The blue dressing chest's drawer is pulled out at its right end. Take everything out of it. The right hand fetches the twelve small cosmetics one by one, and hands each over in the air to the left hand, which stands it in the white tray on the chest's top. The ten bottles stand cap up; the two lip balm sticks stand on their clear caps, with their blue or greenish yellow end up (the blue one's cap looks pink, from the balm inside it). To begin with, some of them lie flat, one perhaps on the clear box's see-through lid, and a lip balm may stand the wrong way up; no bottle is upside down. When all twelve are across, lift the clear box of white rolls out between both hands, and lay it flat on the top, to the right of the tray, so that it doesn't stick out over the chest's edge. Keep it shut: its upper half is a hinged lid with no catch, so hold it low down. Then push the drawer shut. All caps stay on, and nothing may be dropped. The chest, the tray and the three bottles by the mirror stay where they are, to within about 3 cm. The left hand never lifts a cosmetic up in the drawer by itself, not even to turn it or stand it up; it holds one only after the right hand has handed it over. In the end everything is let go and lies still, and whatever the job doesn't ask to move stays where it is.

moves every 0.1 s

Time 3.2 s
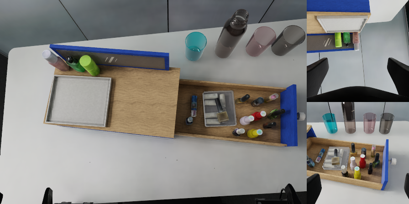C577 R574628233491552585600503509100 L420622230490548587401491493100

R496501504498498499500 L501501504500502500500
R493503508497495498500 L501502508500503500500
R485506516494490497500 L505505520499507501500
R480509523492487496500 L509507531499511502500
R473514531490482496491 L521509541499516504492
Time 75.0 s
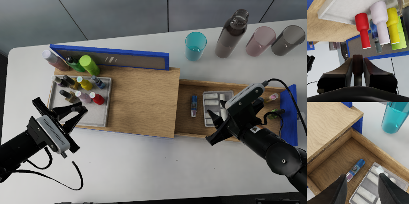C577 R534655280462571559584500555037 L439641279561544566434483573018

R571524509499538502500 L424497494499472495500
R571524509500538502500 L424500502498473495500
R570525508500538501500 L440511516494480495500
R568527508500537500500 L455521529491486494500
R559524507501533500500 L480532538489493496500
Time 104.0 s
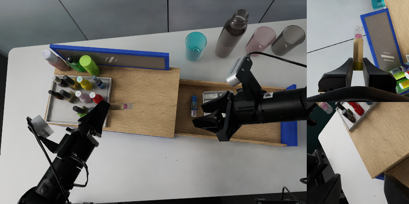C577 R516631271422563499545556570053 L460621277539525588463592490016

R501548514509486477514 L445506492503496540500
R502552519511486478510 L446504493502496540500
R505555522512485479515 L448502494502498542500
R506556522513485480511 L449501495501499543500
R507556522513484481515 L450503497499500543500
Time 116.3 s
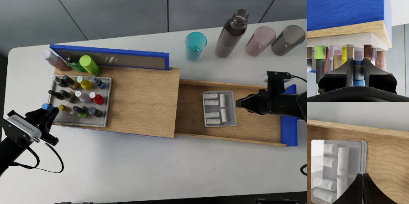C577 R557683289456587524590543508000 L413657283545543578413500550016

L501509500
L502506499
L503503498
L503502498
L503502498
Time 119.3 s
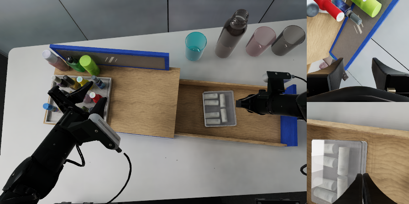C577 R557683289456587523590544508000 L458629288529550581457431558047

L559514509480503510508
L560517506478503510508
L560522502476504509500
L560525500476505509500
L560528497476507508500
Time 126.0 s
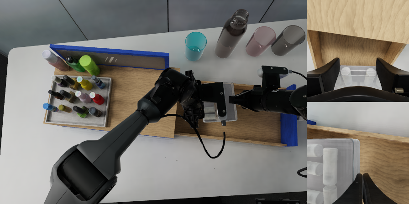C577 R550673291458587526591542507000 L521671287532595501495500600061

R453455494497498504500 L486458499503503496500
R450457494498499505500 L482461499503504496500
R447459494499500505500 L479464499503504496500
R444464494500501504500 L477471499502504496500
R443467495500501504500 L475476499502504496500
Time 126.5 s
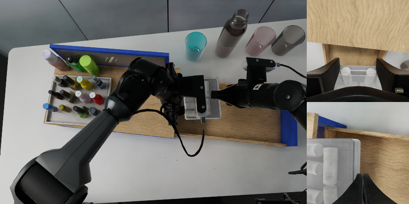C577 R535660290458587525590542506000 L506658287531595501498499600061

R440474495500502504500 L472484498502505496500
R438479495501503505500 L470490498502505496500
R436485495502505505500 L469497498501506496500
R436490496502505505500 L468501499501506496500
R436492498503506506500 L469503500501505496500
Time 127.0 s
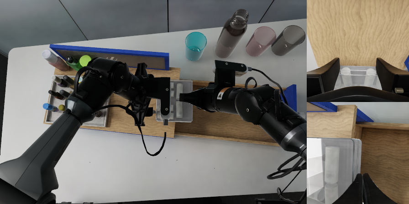C577 R515656287459587525591542502000 L486657286530595498504501600061

R436493499504506506500 L469504500501505496500
R442494501504505506500 L475506500502505496500
R448495502505504507500 L481508500502504496500
R461496503505503506500 L494508500502503496500
R470495504505502506500 L502507500501502496500
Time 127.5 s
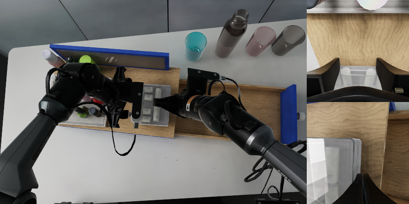C577 R501660285461588527591542497000 L472661285530595496509501600061

R477491505505502506500 L509503500501501496500
R480488506505501507500 L512500500501501496500
R481487505505500507500 L513499499501500496500
R481486505506500507500 L513499499500500496500
R481486505506500507500 L514499499500500496500
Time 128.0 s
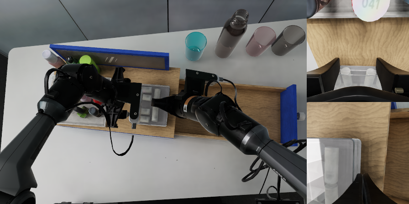C577 R500661285461588527591542496000 L471661285530595497510501600061

R481485505506500507500 L514499499500500496500
R482485505505500506500 L514499498500500496500
R482486505505500506500 L514499498500501496500
R482490505505500506500 L514503498500501496500
R482494505505500506500 L514507498500500497500
R482497504505500506500 L514510498500500497500
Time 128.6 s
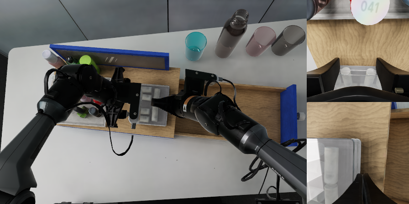C577 R500663285461588527591541496000 L471662285531595497510500600061

R482499504505500506500 L514512497499500497500
R483499503505500506500 L514512496499501497500
R484499501504500505500 L513511496498501497500
R488498501503500504500 L509508497499501498500
R492499500502500503500 L506506499499500499500
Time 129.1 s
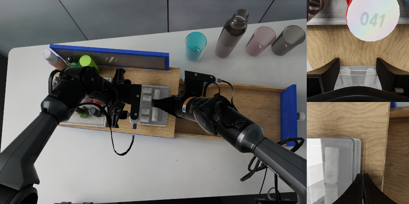C577 R500665285461588528591541496000 L471665286530595497510500600061

R498499499 L500503501500500499500
R504500498501501502500 L493502503501500500500
R506497499 L491501503
R507496498 L490500504
R508490497 L492495502500498500500
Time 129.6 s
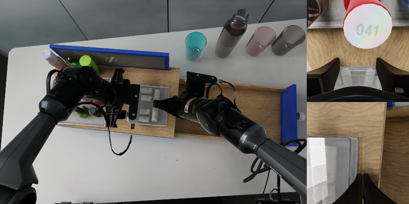C577 R501666285460588528591542496000 L470665286531595498510499599061

R508483496500502501500 L494490500500497501500
R524476492496507501500 L493482493502492503500
R540472489493513501500 L491476487503487506500
R561474488490520500514 L483476481506480508500
R573479487488524499510 L479478478509475509500
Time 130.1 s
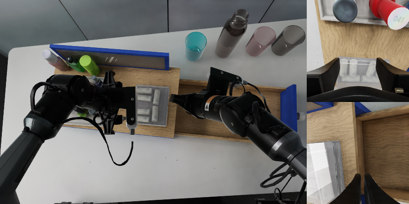C577 R515656283464589527589542479007 L466656281526596506495495600061

R580486489487526499514 L473481479512471508500
R582489491487527499508 L469482482514470506500
R582492492487528500513 L466482486516470502500
R580494492487528501509 L464481488517470500500
R578497489488529503512 L464479490519471497500
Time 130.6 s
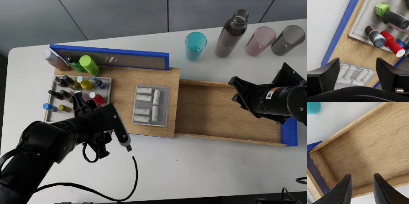C577 R550651283476595522574532440027 L454647271512594532457476587061

R576498488488529504509 L463478491520472495500
R574501485489529505512 L463477492521473493500
R573504483489528506509 L463477492521473491500
R570507483490528508512 L463477492522474489500
R568511482490527509509 L463477492523475488500
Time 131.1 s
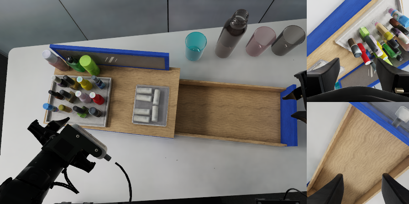C577 R583653279479596516539523411047 L439637265503580560426461555061

R563518481490528512516 L464478492523477487500
R560522480491528514513 L465478491523477486500
R546531487490527518507 L467479490523479485500
R533537494490526520500 L467479489524480484500
R510545504490520519500 L473482490522484486500
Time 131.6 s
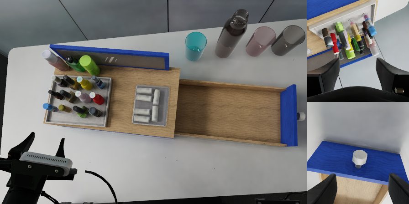C577 R605665273464593510499511401061 L425629258494556583407466516061

R493549510491515517500 L478484492519487487500
R487540510494509512500 L485489495514491491500
R488529510497505506500 L489490497511493493500
R492515507499503502500 L494493499507496496500
R495507504 L498495501504498499500
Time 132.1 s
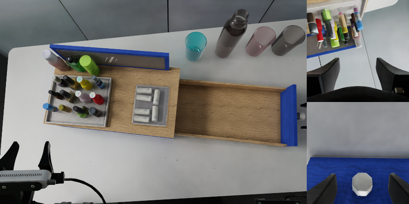C577 R603678275453588507489502401061 L419625255489542590403476499061

R496503502 L500497502
R496502501 L501499502
R496502501
R496502501
R496502500
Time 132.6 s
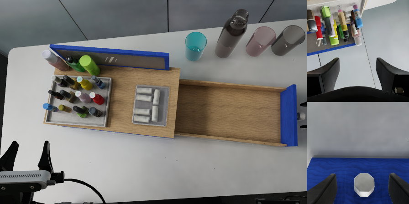C577 R602679276454588508488502401061 L419624256488541591403476498061

R497501499
R498501499
hold
hold
hold
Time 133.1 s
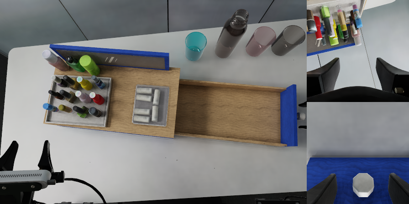C577 R602679276453588507488502401061 L419624256488541591403476498061

hold
hold
hold
R492500501
R484500502
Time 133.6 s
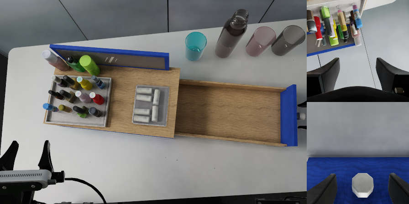C577 R600680276453588507488501401061 L419625256488541591403476498061

R479499503
R478497505
R475496506
R472497507
R461497508501500501500
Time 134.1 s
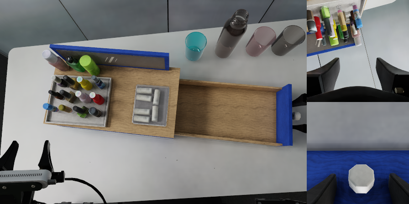C577 R591680276455589507488501401061 L419625256488541591403476498061

R453496509
R442496511
R434496512
R427496513
R424495514
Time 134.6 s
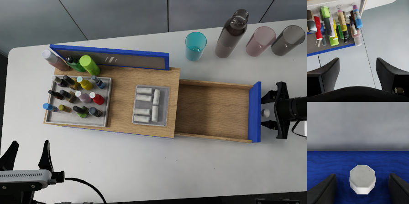C577 R567680280454589506488501401061 L419625256488541591403476498061

R423495514501500502500
R423495514
R423495514
R422495514
R422494514
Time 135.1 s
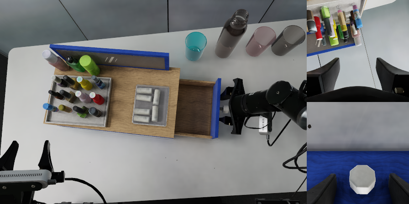C577 R539680283455589507488501401061 L419625256488541591403476498061

R423494514
R431494513
R440494512
R453495510
R462495509501500502500
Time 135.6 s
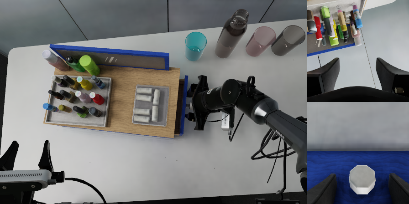C577 R512680286454589506488501401061 L419625256488541591403476498061

R473495507
R481495506
R488495505
R492495504
R493495504
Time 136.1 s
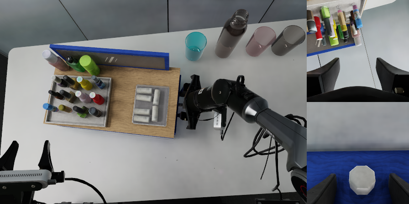C577 R508680286454588506487500401061 L419625256488541591403476498061

R494495504
R494495504
R494495504
R494495503
R496496503
R498496503
R499497502
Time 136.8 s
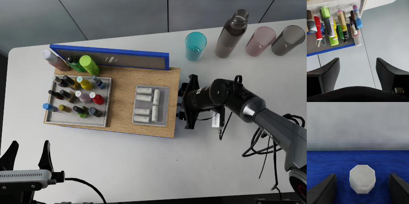C577 R506680287453588506488501401061 L419625256488541591403476498061

R499497502
R499497502
R499497502
R499497502
R499498502
R507497500
R515497499
R532483492500501500500
R547472484499502500500
R553463475
R551459470497499499500
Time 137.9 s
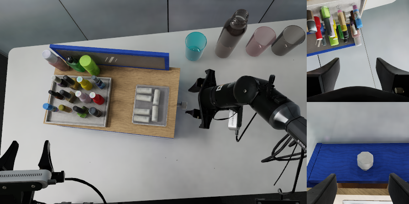C577 R515668287450586511484504401061 L419625256488541591403476498061

R538469471497498498500
R528481475496498497500
R519497481495499497500
R514506485495499497500
R511511488495500497500
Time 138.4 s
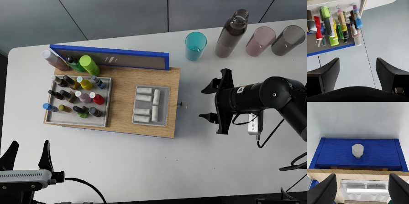C577 R523655282449586511487505401061 L419625256488541591403476498061

R510512489495500497500
R510512490495500497500
R510512489495500497500
R508509492496500498500
R505506495
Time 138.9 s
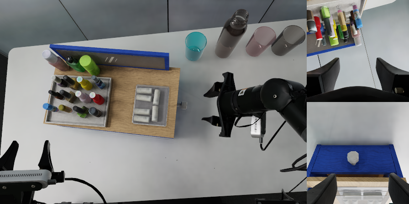C577 R526658280451587508487502401061 L419625256488541591403476498061

R502502498
hold
hold
hold
hold
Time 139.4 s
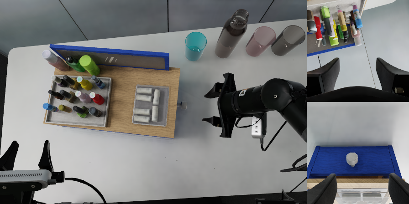C577 R526658279452587507487501401061 L419625256488541591403476498061

hold
hold
hold
hold
hold
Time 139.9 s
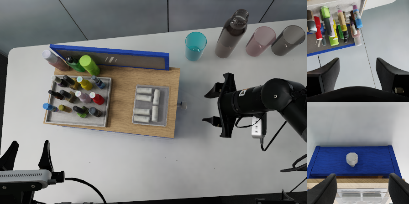C577 R526658279452587507487501401061 L419625256488541591403476498061

hold
hold
hold
hold
hold
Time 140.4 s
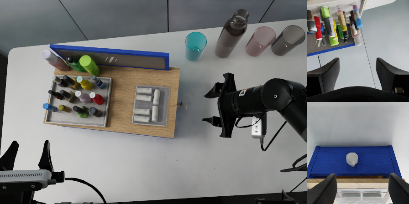C577 R526658279452587507487501401061 L419625256488541591403476498061

done
